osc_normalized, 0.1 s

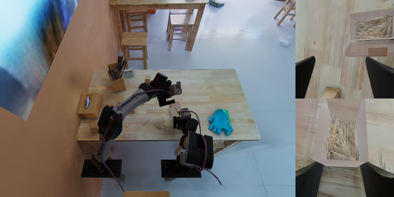R 299 -239 30, 90 20 -37, 23 -97 2, 62. L 394 -156 154, 28 -65 -70, -96 -12 -27, 87. Camera -126 -45 990, 52 1 -86, 0 -100 -1

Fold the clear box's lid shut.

[0.001, 0.006, -0.001, 0.001, 0.005, 0.008, -0.17, -0.003, -0.002, -0.077, 0.018, 0.046, 0.023, -1.00]
